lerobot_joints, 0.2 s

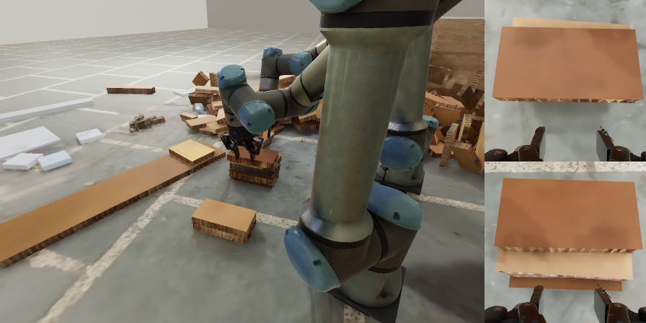R joints 84 -78 112 -117 -72 68, 497 -95 166, -8 33 -94, 97 26 0, 50. L joints 62 -88 130 -147 -104 -134, 444 102 168, 9 -33 -94, -97 -26 0, 51. Camera 4 728 604, 50 -70 -51, -81 -58 0
{"right_j1.pos": 83.7, "right_j2.pos": -78.2, "right_j3.pos": 112.1, "right_j4.pos": -116.7, "right_j5.pos": -71.9, "right_j6.pos": 68.3, "right_grip.pos": 57, "left_j1.pos": 62.2, "left_j2.pos": -87.6, "left_j3.pos": 129.7, "left_j4.pos": -146.6, "left_j5.pos": -104.4, "left_j6.pos": -133.8, "left_grip.pos": 58}

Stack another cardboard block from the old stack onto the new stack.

{"right_j1.pos": 86.4, "right_j2.pos": -76.7, "right_j3.pos": 113.9, "right_j4.pos": -121.0, "right_j5.pos": -71.5, "right_j6.pos": 71.4, "right_grip.pos": 58, "left_j1.pos": 60.8, "left_j2.pos": -84.0, "left_j3.pos": 129.6, "left_j4.pos": -150.4, "left_j5.pos": -104.2, "left_j6.pos": -134.9, "left_grip.pos": 57}
